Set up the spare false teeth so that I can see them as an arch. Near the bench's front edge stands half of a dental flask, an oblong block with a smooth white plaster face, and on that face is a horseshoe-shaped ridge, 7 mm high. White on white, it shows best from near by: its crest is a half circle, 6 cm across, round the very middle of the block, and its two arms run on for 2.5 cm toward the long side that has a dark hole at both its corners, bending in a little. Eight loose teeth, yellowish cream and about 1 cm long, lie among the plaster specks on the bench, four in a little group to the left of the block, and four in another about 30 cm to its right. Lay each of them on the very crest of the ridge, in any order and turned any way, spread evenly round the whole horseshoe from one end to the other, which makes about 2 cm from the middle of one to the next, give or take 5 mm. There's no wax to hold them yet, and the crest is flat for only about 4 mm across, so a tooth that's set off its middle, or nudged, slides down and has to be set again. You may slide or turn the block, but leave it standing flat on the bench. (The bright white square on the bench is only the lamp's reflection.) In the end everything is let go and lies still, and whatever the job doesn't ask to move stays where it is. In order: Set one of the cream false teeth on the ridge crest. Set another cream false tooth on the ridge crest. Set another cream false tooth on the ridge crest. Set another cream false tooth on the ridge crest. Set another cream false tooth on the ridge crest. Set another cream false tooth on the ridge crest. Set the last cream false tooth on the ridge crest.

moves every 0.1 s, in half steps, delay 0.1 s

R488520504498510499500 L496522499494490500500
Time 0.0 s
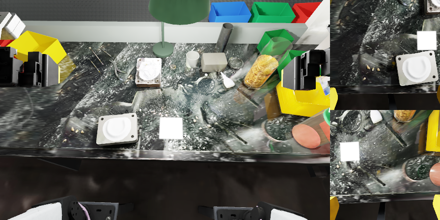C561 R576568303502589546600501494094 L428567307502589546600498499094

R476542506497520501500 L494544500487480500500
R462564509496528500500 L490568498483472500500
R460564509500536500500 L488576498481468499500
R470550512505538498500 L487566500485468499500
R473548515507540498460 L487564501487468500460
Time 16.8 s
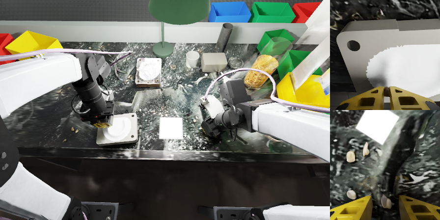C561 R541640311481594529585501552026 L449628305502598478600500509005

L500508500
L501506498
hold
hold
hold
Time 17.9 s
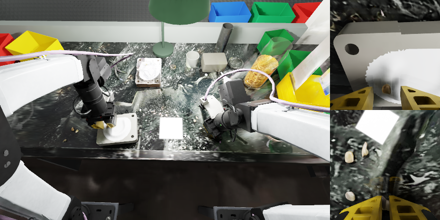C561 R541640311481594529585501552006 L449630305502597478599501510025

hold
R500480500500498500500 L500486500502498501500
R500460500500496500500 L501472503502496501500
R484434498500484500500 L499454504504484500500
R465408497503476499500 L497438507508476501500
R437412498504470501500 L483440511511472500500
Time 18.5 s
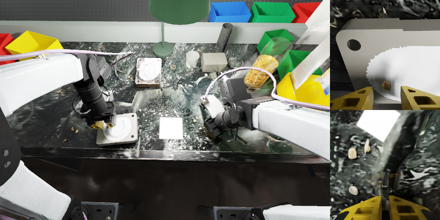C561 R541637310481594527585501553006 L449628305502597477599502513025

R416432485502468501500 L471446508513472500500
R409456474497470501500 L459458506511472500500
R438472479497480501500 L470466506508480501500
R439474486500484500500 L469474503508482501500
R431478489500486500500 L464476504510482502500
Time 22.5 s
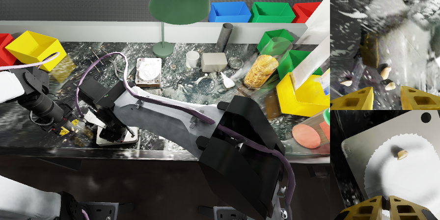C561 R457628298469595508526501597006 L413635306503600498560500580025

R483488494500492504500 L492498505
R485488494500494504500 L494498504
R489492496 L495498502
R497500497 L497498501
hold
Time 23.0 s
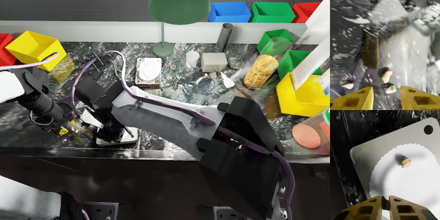C561 R455626298466594507523501597006 L412635307501600498559501581025

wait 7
R497506501 L499506502
R495508502 L499514502
R493512502 L499520502
R493506502 L501520498
R492502504 L503524493
R490502505 L503526493
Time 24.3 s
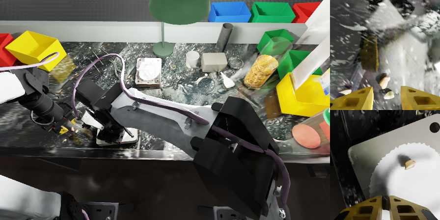C561 R455629297467594506523501597006 L411636308500600500559500581025

R490504505 L505528493
R490506505 L505528493
R492502504 L505522493
R492498504 L505516493
R493496502 L505512493
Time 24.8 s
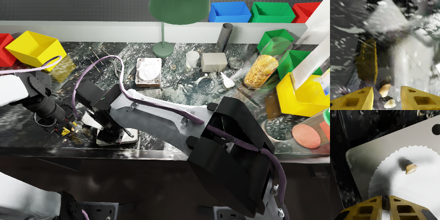C561 R454630298467594506523501597006 L411639308500600500559500581025

R495496502 L505512491
R495496502 L505510491
R497498503 L504506495
R497498503
hold
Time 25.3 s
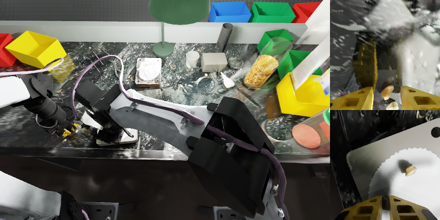C561 R454630298467594507522501597006 L411640307501600499559501581026

hold
hold
hold
R500498500500500500519 L500500500500500500480
R500498500500500500519 L500500500500500500480
R500500500500500500513 L500500500500500500491
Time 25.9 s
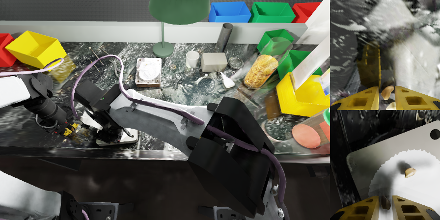C561 R453630298466594507522501597018 L411640307501600499559501581011

hold
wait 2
R500476500 L500490500
R497450501501502498500 L500478500500502500500
R524440505501504498500 L500458500500506500500
R557448507499506497500 L499440502502508501500
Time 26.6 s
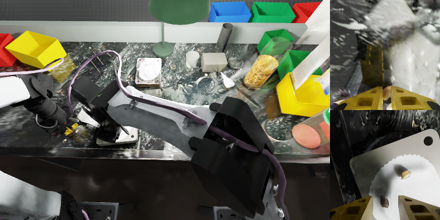C561 R451624299464593509523500597025 L412640306501600497559502581007

R595472504496508494500 L504424506504510501500
R612472508498508495500 L511416504506510502500
R602468513502506501500 L515420499504510501500
R592472511503502503500 L528430493502510501500
R586478509504500506500 L536440490502510501500
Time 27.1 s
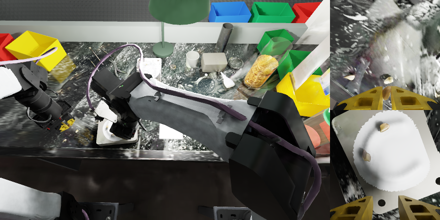C561 R468624300470595508529501596025 L413631307501600498561501579007

R586482509504500506500 L540442489502510501500
R587484507504498508500 L542448490504508501500
R589482512505500508500 L546454492504506501500
R588482512505498508500 L548460492506504500500
R586484509506498507500 L548466490504504500500
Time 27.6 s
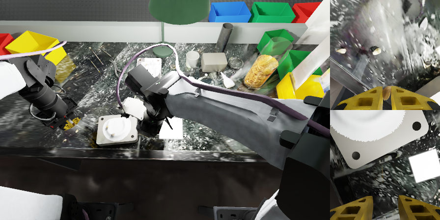C561 R488625303470595509534502594025 L423624306501600497568502574007

R587486507504496506500 L550472487
R588488505504496506500 L553480484502502501500
R588490503504496506500 L554484482502502501500
R589490501504496506500 L552484481502502501500
R587490501504496506500 L549482482503502499500
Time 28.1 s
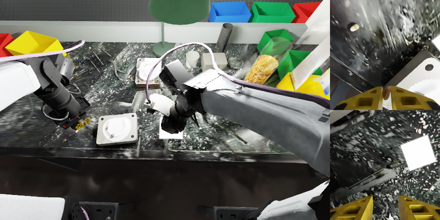C561 R504625306470595511537501593025 L433623305500600498571501571007

R587492501502496505500 L549482482
R586494498502496505500 L549484482503502499500
R587496496502494505500 L549486482
R578506491500494504500 L547492483503502499500
R564514488500494504500 L540494485
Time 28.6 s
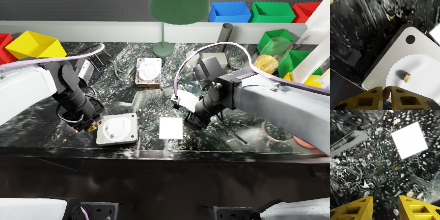C561 R522626309470594513541501591025 L443622303500600498574502568007

R551518485500492504500 L533496487503500499500
R539514487502492505500 L526494493
R523504489504492506500 L518492498
R512508490502494505500 L511496500505500498500
R505512487502496505500 L506500500505500498500
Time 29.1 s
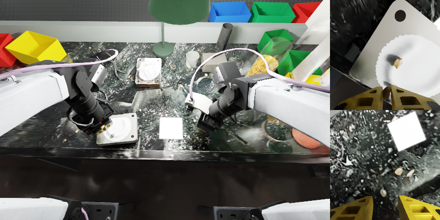C561 R531630309470594512541501591025 L449624300500600496574503567007

R503516486 L504502500
R503518486 L506502500505502498500
R504516489 L506500502505502498500
R504518489 L507500503505504498500
R506522485497498503500 L506502502
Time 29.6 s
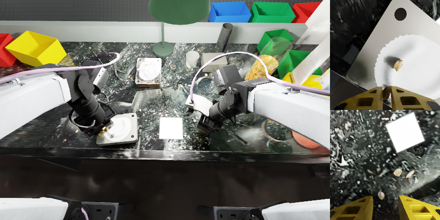C561 R532632310469594514541499591025 L449626300500600497575502567007

R506520483 L506500502
R504516484 L504498500
R504510484 L504494501
R504510484 L504494500
R504510482 L504494500
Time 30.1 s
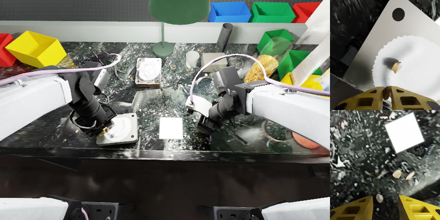C561 R532634310469594515541499591025 L450627300500600498575502566007

R505510481 L504494500
R504508484 L502494501
R502502490 L502494501
R500498494 L502494501
R500498496 L502494501
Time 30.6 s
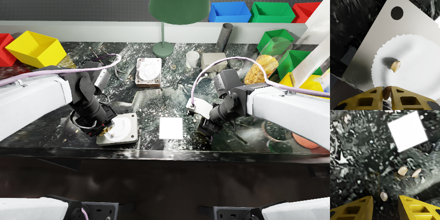C561 R532635308468594513540501592025 L450626300500600498575501566007

R501498496
hold
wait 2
R501506498 L500506500
R500512500 L500512500
R502518501 L500516500
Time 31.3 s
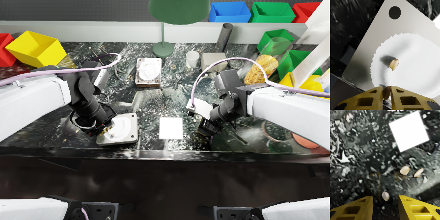C561 R532636307468594512540502592025 L450626300501600499575500566007

R500512506 L500512500
R499514508 L501512503
R499518508 L501512503
R500524506 L501516503
R500524506 L501516503
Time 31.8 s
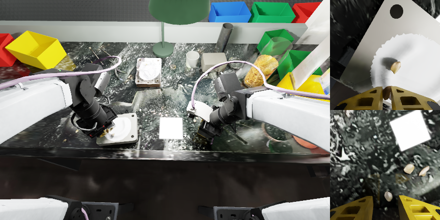C561 R533638307468594512540502592025 L450628300501600499576500566007

R499518508 L501514503
R499512508 L501512503
R499508508 L501510503
R498508506 L500510500
R499508504 L500508500
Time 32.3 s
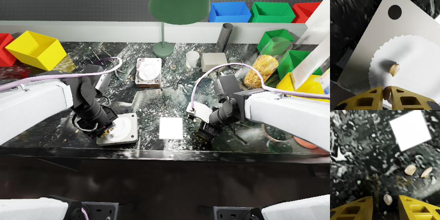C561 R533639307468594512540502592025 L451628300501600500576499565007

R499508504 L500508500
R499508504 L500508500
R499506502 L500506500
hold
hold
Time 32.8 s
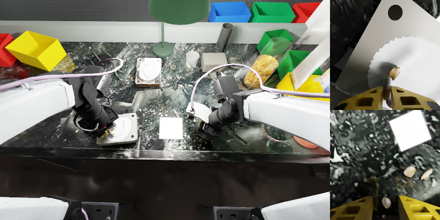C561 R532640307468594512540502592025 L451630300501600499576500565007

hold
R500500500500502500480 L500500500499500502519
R500500500500502500480 L500500500499500502519
R500500500500502500491 L498500499499500502513
hold
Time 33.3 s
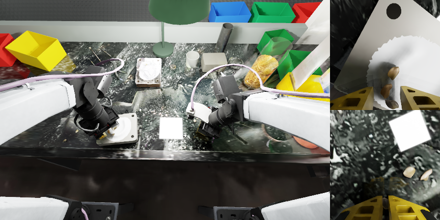C561 R532640307467594513540501592005 L451630300500600499576501565025

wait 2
R502480501500504500506 L497482501
R502462501500508500500 L499468504500502500500
R489434500501520498500 L495450507502506501500
R474406505503530499500 L492438510502512501500
R449406511507534498500 L478448507502516501500
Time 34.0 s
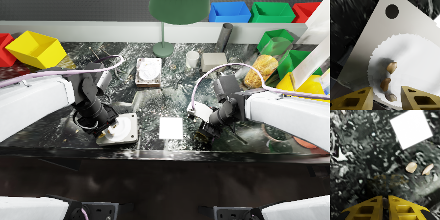C561 R532637306468594512545503589005 L451627301500600498577501564026

R431424508504536500500 L460462504502516501500
R426448502501536498500 L449474500502516501500
R426464502499538497500 L447478504502518501500
R424468510501540496500 L448482506504520500500
R422474514503540497500 L447484510506522500500
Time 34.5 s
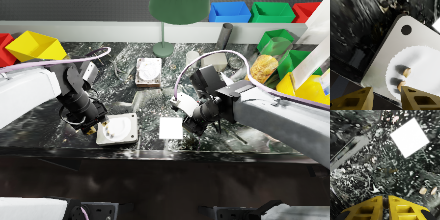C561 R517626306470594519558502581005 L443623302500600496580502560026

R420480515501540496500 L446486512506522500500
R420482515503542497500 L446488512506522500500
R419480517505542498500 L448492514506522500500
R419480517505542498500 L447494516506522500500
R419478517505540498500 L448498519506522500500
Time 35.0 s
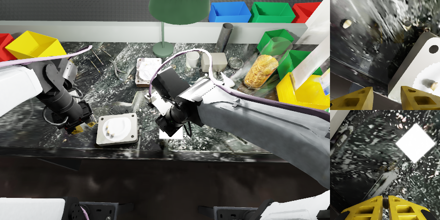C561 R498625305475594522572503569005 L433623302501600496584502554026

R419480517505540498500 L447500521506522500500
R420480513505540498500 L447506523508522501500
R421480511505540498500 L448510525508522501500
R421480511505540498500 L448512525508522501500
R428484509506538496500 L457520522508522501500
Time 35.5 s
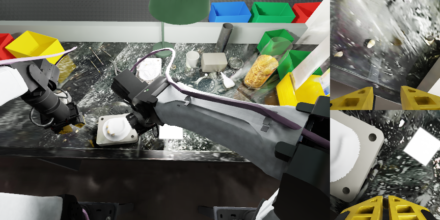C561 R480623306480594526584503554005 L423626302501600495588501547026

R439490509506536496500 L466522522508520501500
R455494507505532493500 L476522519507518503500
R467494507505528493500 L482522515506516502500
R479492509507522494500 L486520508504512501500
R488498508506518496500 L489518507504510501500
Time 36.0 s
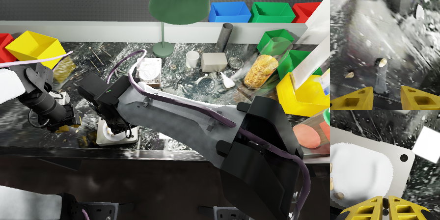C561 R467623306485595529592502540005 L418630304501600497592501539026

R493504508506516496500 L492516505502508501500
R490508509508516496500 L494516504503508499500
R488508508508514496500 L494516504503508499500
R484506509508512496500 L497516503503508499500
R483502511510512497500 L497516503503508499500
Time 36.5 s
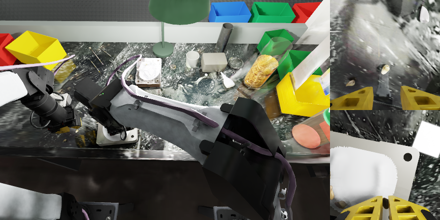C561 R465626306489595529595502531005 L417633305500600497594501535026

R485500511510510497500 L496516505503506499500
R492496510510508497500 L499512504
R494492511510506497500 L498508506
R496490511510504497500 L499504504
R496490511510502497500 L497504503
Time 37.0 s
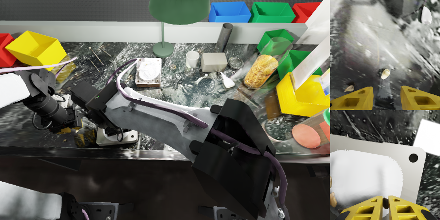C561 R464627306490595529596501527005 L417634305500600498594501534026

R496490511510502497500 L497504501
R496490511510502497500 L497504501
R495492509507502498500
R498496506
hold
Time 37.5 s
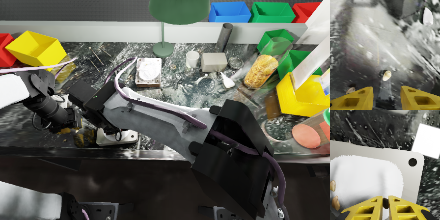C561 R463626307491594533596500527005 L416635305500600498594501533026

hold
hold
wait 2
R501506498 L502508501
R501510498 L501516503
R501514498 L501520503
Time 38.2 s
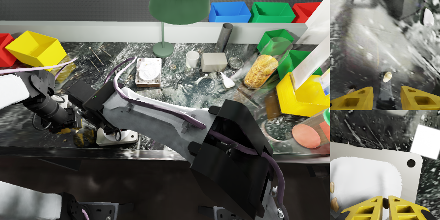C561 R464626307492594533597499526005 L416635305500600498594500533026

R501514498 L501514503
R501518498 L500512504
R503522497 L500512506
R503526497 L500516506
R503526497 L500516506
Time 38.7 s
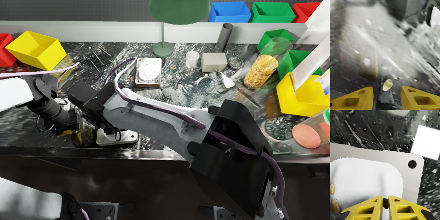C561 R463627308491594534597500526005 L416639305500600498594500533026

R501520498 L500510504
R501516498 L500504504
R501512498 L500500504
R503512497 L500498504
R503512497
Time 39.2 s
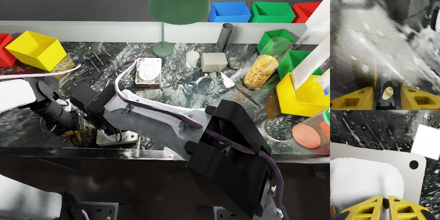C561 R463628308491594534597499526005 L416641305500600498594500533026

R503512497
R501508496
hold
hold
hold
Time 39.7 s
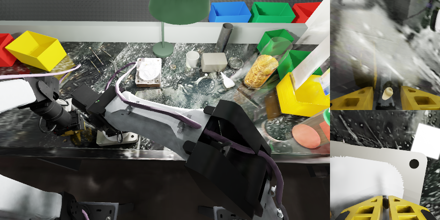C561 R464630307492594533597499526005 L416641305500600498594500533026

hold
hold
R501498498500500500520 L499498502500500500480
R501498498500500500520 L499498502500500500480
R500498500500500500513 L499498502500500500491
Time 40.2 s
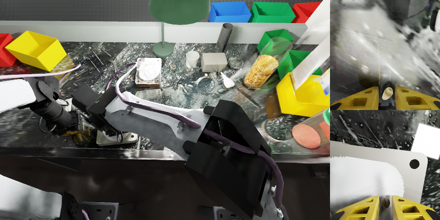C561 R464630307492594533597499526024 L416641305500600498594500533008

hold
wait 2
R497472501 L499488502500502500500
R495446502500502500500 L500476500500504500500
R520436510500510500500 L501460498500512500500
R548438516500516500500 L503446497500518500500
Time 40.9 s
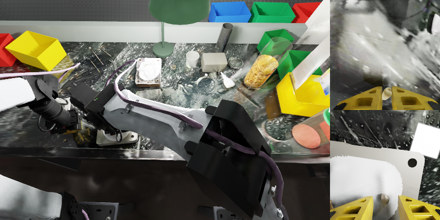C561 R463627308492594534597499526024 L416639306500600498595500532008

R584464515499518497500 L508434496502522501500
R604468518501520498500 L514426497502522501500
R597468521504520501500 L517432494502520501500
R584470527506518507500 L529442492499520502500
R579474530508516507500 L538450491497520501500
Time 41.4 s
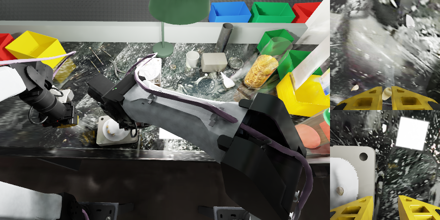C561 R478624309499595531599496515024 L417629307500600499597500523008

R582480526508514507500 L541454492497520501500
R583480529508514507500 L544460495500518500500
R582478531508514507500 L544466495502518501500
R579478530508512507500 L548470497502516501500
R580480526507510505500 L549476499504516501500
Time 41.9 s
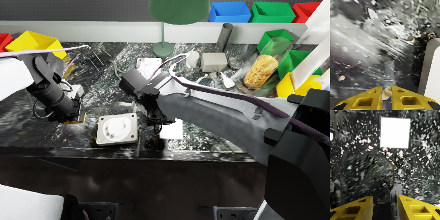C561 R496625312502595531600497503024 L427624307500600497599500510008

R581484524507508505500 L551478502504514501500
R581484524507508505500 L551480502504512501500
R581486524506508507500 L550482504504512501500
R581486524506508507500 L549484506506510502500
R579488523506508507500 L547488505504510501500
